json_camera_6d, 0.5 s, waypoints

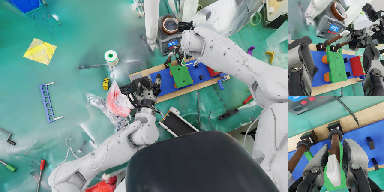R 198 -212 998, 1 -4 100, 100 2 0, 20. L 34 -75 858, 15 -90 42, 69 -21 -69, 70. Camera 1044, 0 -22 -98
{"right": {"position": [0.198, -0.212, 0.998], "rotation": [0.019, -0.999, -0.042, 1.000, 0.020, -0.005], "gripper": 0.020}, "left": {"position": [0.034, -0.075, 0.858], "rotation": [-0.706, -0.395, -0.588, 0.692, -0.206, -0.692], "gripper": 0.070}}

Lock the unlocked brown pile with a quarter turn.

{"right": {"position": [0.197, -0.212, 0.998], "rotation": [-0.114, -0.993, -0.044, 0.993, -0.115, 0.027], "gripper": 0.000}, "left": {"position": [0.034, -0.075, 0.858], "rotation": [-0.706, -0.395, -0.588, 0.692, -0.206, -0.692], "gripper": 0.070}}
